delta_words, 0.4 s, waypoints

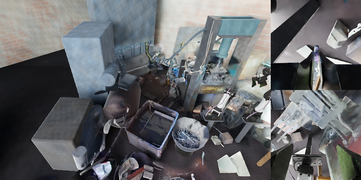R 1466 1078 1445, 4 88 48, 100 -1 -6, 87. L 1020 1584 1260, -32 93 -16, 82 36 45, 10. Camera 1836, 0 62 79, 100 0 0

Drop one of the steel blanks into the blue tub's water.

R right 0 L left 73 up 47 away 49 tipaway 5 ccw 34 tipleft 8 close 10
